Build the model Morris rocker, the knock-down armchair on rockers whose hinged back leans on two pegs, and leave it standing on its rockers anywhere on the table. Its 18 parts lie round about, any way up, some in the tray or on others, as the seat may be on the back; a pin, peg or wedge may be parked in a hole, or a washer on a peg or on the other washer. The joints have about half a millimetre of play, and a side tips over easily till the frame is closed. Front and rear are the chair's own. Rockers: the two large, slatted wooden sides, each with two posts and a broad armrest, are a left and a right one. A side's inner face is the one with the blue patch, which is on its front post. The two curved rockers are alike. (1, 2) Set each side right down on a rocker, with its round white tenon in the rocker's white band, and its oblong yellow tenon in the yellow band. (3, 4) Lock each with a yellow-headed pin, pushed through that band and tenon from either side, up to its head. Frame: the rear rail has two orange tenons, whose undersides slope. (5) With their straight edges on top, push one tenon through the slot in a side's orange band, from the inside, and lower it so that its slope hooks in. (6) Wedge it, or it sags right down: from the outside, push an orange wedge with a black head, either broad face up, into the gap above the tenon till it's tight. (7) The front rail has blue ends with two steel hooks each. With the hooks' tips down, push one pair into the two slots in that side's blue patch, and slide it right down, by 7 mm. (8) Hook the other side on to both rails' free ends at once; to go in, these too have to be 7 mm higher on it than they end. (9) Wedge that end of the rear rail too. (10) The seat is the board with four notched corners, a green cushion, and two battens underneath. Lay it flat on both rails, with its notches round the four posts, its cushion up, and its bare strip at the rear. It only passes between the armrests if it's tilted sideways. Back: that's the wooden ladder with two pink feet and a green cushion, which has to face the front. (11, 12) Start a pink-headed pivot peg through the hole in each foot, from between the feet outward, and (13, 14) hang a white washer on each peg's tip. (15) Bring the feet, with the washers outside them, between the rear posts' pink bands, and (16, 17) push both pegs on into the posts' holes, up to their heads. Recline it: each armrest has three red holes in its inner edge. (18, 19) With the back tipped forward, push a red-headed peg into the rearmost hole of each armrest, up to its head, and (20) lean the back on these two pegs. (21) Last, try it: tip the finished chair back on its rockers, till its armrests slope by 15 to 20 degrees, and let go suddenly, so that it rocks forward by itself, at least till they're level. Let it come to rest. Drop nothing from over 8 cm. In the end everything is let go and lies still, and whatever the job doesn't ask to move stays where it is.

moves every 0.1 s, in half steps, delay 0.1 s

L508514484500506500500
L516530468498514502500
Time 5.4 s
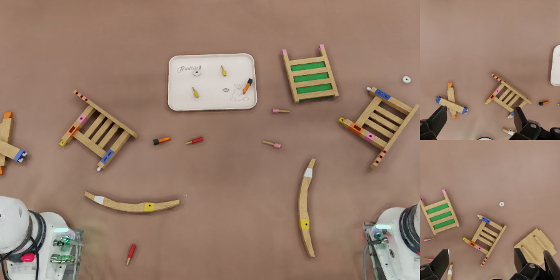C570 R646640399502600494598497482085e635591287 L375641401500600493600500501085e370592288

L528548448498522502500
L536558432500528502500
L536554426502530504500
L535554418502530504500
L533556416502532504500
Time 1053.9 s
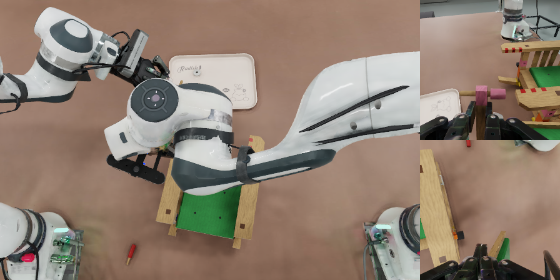C570 R458698316478597510408476532000e588606292 L473702357580555476470501404014e379592288

R516498496
R516498494
R516498494
R516498498
R518498500
R518498504
R518498504
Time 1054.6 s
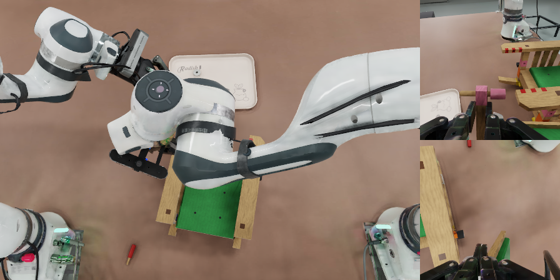C570 R459698317477597509408476532000e589606293 L473702357580555476470501404014e379592288

R518496504
R518496502
R518496502
R518498500
R518498500
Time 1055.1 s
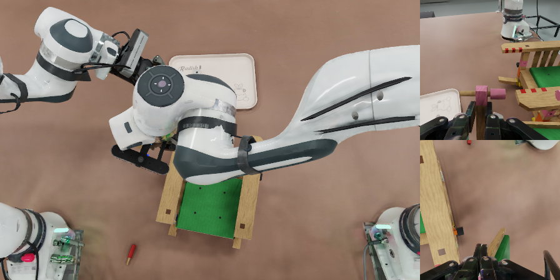C570 R459698319477597509408476532000e590606294 L473702357580555476471501404014e379592288

R516498498
R516498496
R516498496
R516498496
R516498496
R516498498
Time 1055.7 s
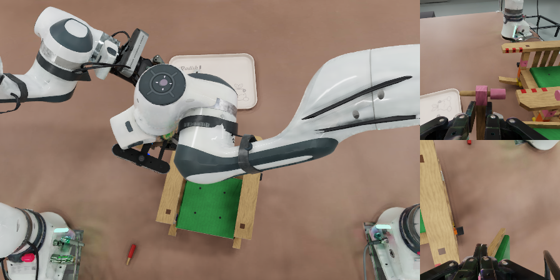C570 R460698319477597509408475531000e590606294 L473702357580555476471501404014e379592288

R512498498
R508498500
R504500502
hold
hold
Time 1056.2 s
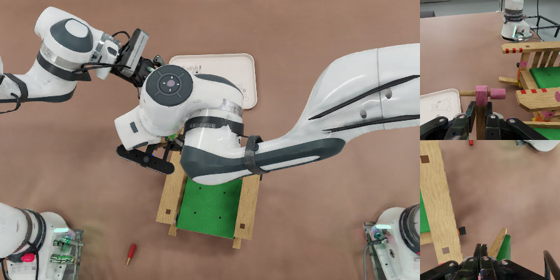C570 R461697319476597509408474531000e592604293 L473702357580555476471500404014e379592288

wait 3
R500500496
R498500490
R494496480
R490492468
R486488460
R484484454
R490466452498506502500
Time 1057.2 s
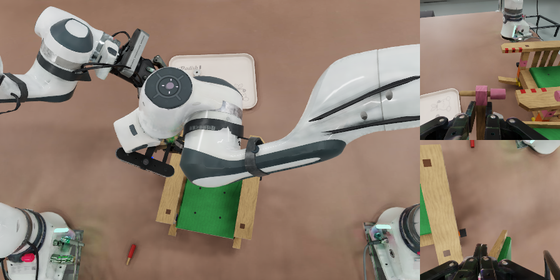C570 R461697316476597508408475530000e592604293 L473702357580555476470500404014e379592288

R494450452494512504500
R506426468490520508500
R518412486486528510500
R532410528482536514500
R542416564478540516500
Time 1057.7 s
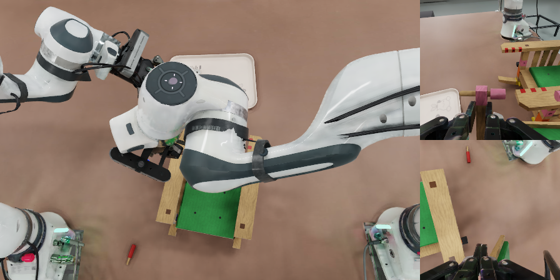C570 R462685313471596504413472540000e597601290 L473702357580555476470501405014e379592288

R539436586478538514500
R533454590480534514500
R521468582482528514500
R508482550488518512500
R504486550490518512540
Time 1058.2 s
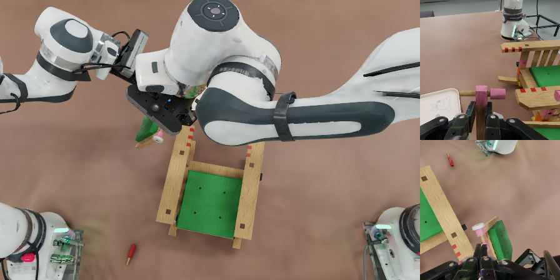C570 R470676330465594499426473562000e604597289 L473702357580555476470501405014e379592288

R504488556488520514540
R508488572486522514540
R506488558490516512540
R506490564490518512533
R504492566490520514521
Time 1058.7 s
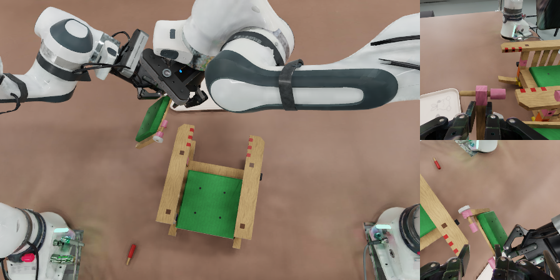C570 R474676342459591496436474572046e606597292 L473702357580555476470501405014e379592288

R506494576488522514510
R502496562492516512500
R502498566490516512500
R498500570488518514500
R497502582486522514500
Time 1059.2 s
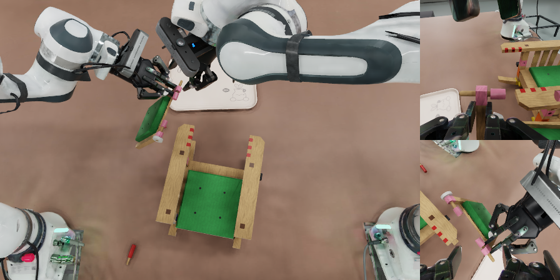C570 R478675355453588495447476581056e608597294 L473702357580555475470501405014e379592288

R492504566488516512500
R490508572488516512500
R486510576486518516500
R485508588484522518500
R480506572488516514500
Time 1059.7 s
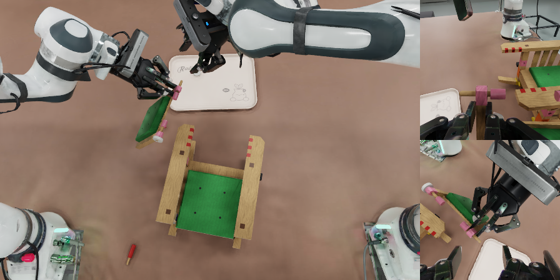C570 R484676368447585495460480590056e610598297 L473702357580555476470501405014e379592288

R480518574488516514500
R476526576486516514500
R477532584486518516500
R479548588486518516500
R479560586486518516500
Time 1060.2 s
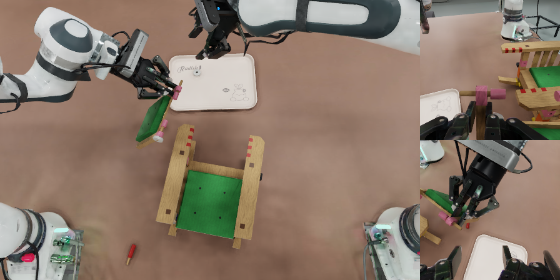C570 R488681381442581496473485595056e610600303 L473702357580555476470501404014e379592288

R477568582486516516500
R472550560490510512500
R470554556492510512500
R468558554492510512500
R470568558490512514500
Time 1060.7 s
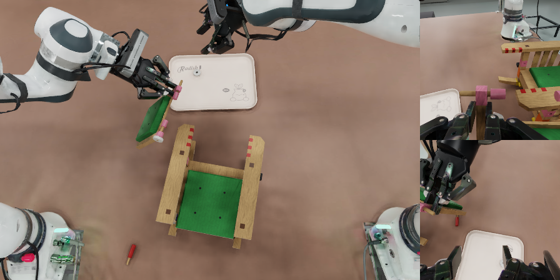C570 R490692391438578497483490598056e609605312 L473702357580555476470501404014e379592288

R470556548492508512500
R470564550492508512500
R468568548494508512500
R468578550494510512500
R466562540494508512500
